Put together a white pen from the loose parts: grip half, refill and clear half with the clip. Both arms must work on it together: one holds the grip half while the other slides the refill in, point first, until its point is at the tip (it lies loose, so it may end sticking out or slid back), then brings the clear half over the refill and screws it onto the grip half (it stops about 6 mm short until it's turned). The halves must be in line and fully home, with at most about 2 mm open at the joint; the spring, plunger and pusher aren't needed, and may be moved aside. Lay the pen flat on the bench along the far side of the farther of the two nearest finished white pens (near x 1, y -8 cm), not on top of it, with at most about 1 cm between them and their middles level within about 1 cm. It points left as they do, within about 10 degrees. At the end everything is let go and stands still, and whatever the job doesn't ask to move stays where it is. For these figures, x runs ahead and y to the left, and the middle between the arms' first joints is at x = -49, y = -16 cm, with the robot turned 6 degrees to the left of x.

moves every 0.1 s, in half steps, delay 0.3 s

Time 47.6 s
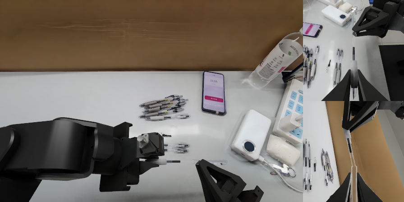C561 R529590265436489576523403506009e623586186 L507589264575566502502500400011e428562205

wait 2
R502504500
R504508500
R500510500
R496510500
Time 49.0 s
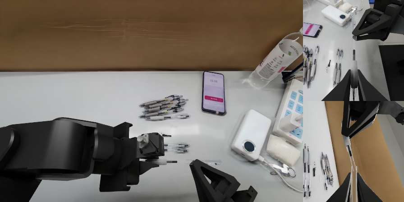C561 R525589265436489576524403506009e621587187 L507589264575566502502500400011e428562205

R494498502
hold
hold
hold
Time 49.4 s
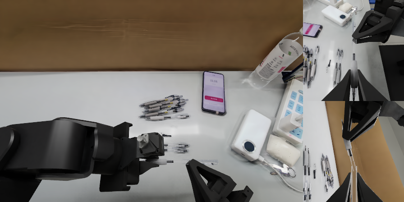C561 R523589265436489576523403506009e619587187 L507589264575566502502500400011e428562205

R498500502500500496500
R496500502500500492500
R492498500501500486500
R490496495501500480500
R490492495501500480500
R492492498503500480500
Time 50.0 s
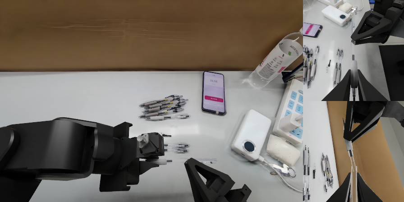C561 R523589265436491576521402506009e619587189 L507589264575566502502500400011e428562205

R492496498503500484500
R492494496501498488500
R494496498500500492500
R494494498
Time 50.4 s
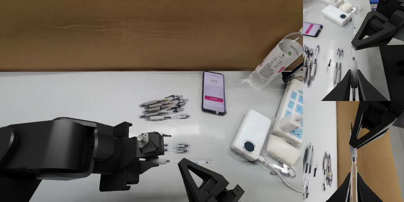C561 R519589265436501577505400505009e619586192 L507589264575566502503500400011e428562205

R492500498
R488498497
R492500500
R494500500
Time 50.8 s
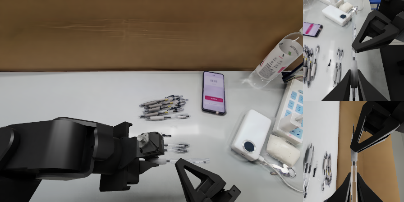C561 R517589265436503577501400505009e618585194 L507589264575566502503500400011e428562205

R496500498
R496500498
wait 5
R496500498486500501500 L500500498510500499500
R494500498470498500500 L500500500520500499500
R496488500468498502500 L502496496522500497500
R502482500470500502500 L506488498524500497500
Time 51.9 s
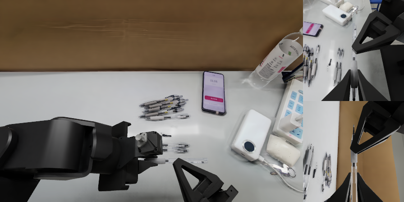C561 R516589265436505577500400507009e617585195 L506589264575566503502502400011e427562204

R502482500468500502500 L510488499526500497500
R500484500468500502500 L508490496526500497500
R500484500470500502500 L508490498524500495500
R502484502470500502500 L508490498524500497500e501518476
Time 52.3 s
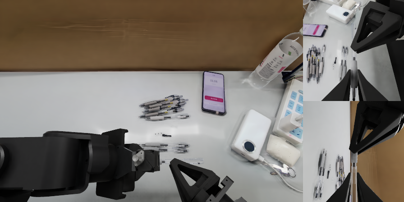C561 R515591265436525572500405533009e616584198 L505591264574566513502518402011e428567199

R504486502468500500500 L506492498524500497500e495514476
R502486500468500502500 L502494496526502499500
R496488500468500502500 L502492494526500497500
R498492500466498502500 L502496494524498499500
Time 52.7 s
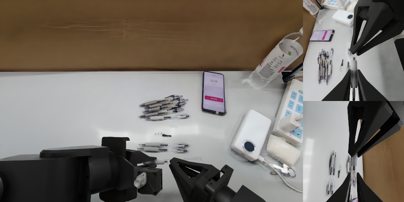C561 R515590265437543564499417556009e613584201 L506590265574562524502534406011e430572194

R498492502466498504500 L500498496524498501500
R496494502466500504500 L502496496524500501500
R494496500466498502500 L500498494524500501500
R494498500464498502500 L498500496524500501500
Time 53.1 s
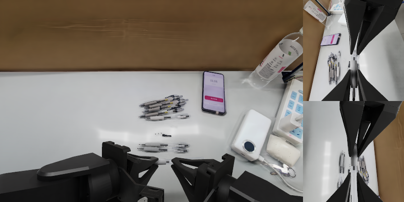C561 R515589265437557553499431573009e610583205 L507590264575557534502549413011e430575190

R496502498464498502500 L500502496524500501500
R496504498464498502500 L500502496524500501500
R496504496464498500500 L498504494522500501500
R496502498464498500500 L498502496524498501500
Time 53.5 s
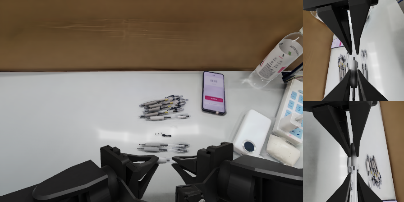C561 R515588265437569535500454589009e606580210 L507588265575549545502566425011e428576185

R494504498464498502500 L498502496524498501500
R496508496462498500500 L498506494522500501500
R496510496462498498500 L498506494522500503500
R496508498464498500500 L498504496522500503500
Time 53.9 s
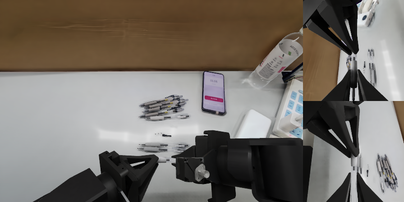C561 R515587265436575516500478598009e604577216 L507588265575539554503578438011e425577180

R498508496462498500500e512454539 L500504496522500501500
R498510496462498498500e516448541 L500506496522500501500
R508512496480496495500 L504508494512500501500
R510512499494500498500 L504508494
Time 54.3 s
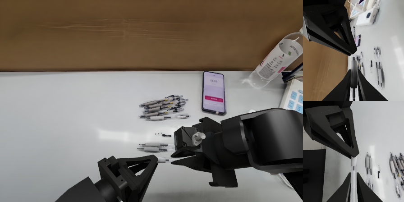C561 R514587265435576496500505600009e603572221 L506588265574530560502588453011e424577176

R512512497 L506508494
R510510497 L506506494
R510512497 L506506494
R512512497 L506506494
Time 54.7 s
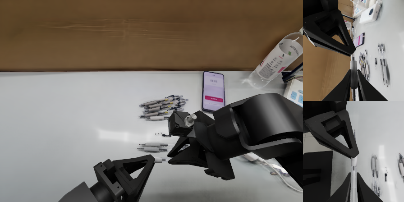C561 R513587265436576486498516599009e604566227 L505587265573526563502592460011e423577174

R510512497 L506506494
R508508496 L504504496
R506502498
R504502500
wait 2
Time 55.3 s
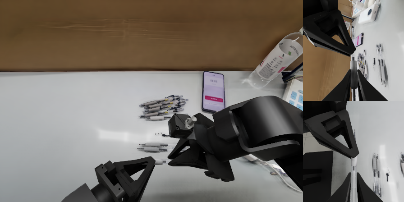C561 R513588264436575486498517599009e604566226 L505589265573526563502591460011e423577173

hold
R502500500500500500521
R502500500500500500521
R502500502500500500514
R504498504 L496500502
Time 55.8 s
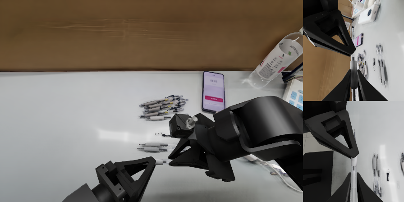C561 R514588264436575485498517598012e604566226 L506589265573526563502591460011e424577173

R502498504 L496500502
R502498504 L496500502
R502498504 L496500502
R508490504 L496500502
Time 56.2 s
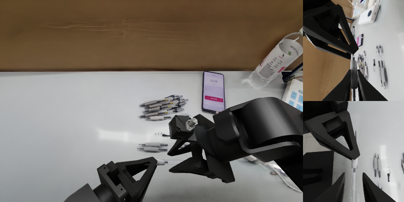C561 R514588264436575485497518598029e604566226 L506589264574526562502591459011e424578174

R514484505
R534468510e543456518
R545450514e559438523
R569456518508500494500 L500502504496500500500
R568470506 L500506506492500502500
R554484497e556460497 L500504508492500500500
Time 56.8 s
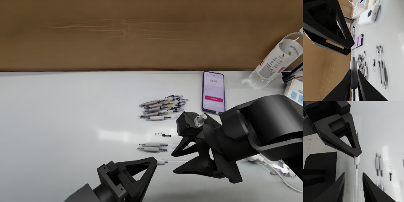C561 R515586263434573482497521598029e607564227 L506589264574526563502591459011e424578174

R556490495e560454495 L499506520482500499500
R570494496504498494500 L499518524470500500500
R552492499 L498516536468500502500
R530492500 L502518536466500500500
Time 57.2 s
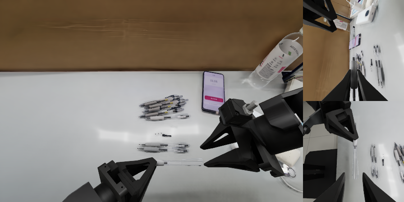C561 R529580265435574484498519598029e620555227 L506591264574531560501588453011e424577175

R506492496e516474505 L500518538466500500500
R502494498e512472507 L500520536466500500500
R508496500 L498520540466498500500
R500494500 L498522538464498500500
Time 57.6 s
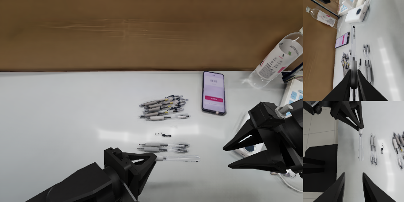C561 R538579265436575485498518598029e628550225 L507596268574547548498574433011e426575184

R496494500 L500522538464498500500
R496494500 L500522536464498500500
R498494500 L500522536464498500500
R498496500e504484506 L500522536464498500500
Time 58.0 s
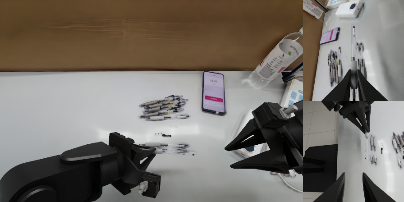C561 R539579265436575485498518598029e630547226 L507601273574559534495554416011e431573195

Re504482506 L500522534464498500500
R506500500 L500520530466498500500
L501518522474498501500e515454553
L503514516480498501500e509454547
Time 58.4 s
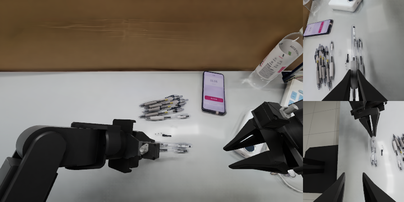C561 R538578265436575485497517598029e630546226 L506605278573566518495532405011e437569207

L491520512482502507500
L493516512482500503500
L501512514484500503500
L507506510488500499500
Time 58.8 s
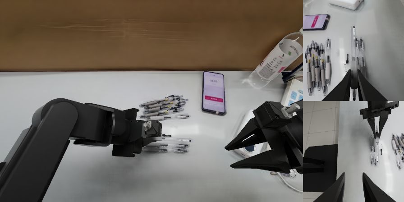C561 R539578265436575486498517599029e630545227 L507608282573568506494515401011e441561216

L503508510488500501500e516462533
L499508510486500501500e518456537
L495506510492500504500
L500502506
